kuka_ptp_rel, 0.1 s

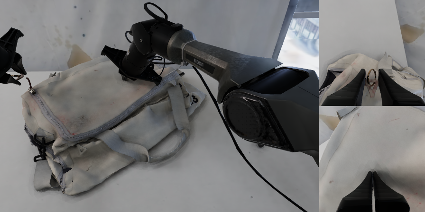R joints 35 144 -134 1 44 50, 534 71 126, 55 37 -75, -11 -85 -51, 0. L joints 2 100 -76 -3 36 -66, 455 323 177, 57 5 -82, 78 -34 52, 22. Camera -2 -25 449, 78 1 -63, 0 -100 -1

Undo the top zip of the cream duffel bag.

R: PTP_REL {A1 0.06, A2 -0.08, A3 0.37, A4 -0.05, A5 -0.29, A6 0.08}
L: PTP_REL {A1 -1.01, A2 -1.25, A3 1.47, A4 1.03, A5 -0.21, A6 -1.69}
L: GRIP(0.0)
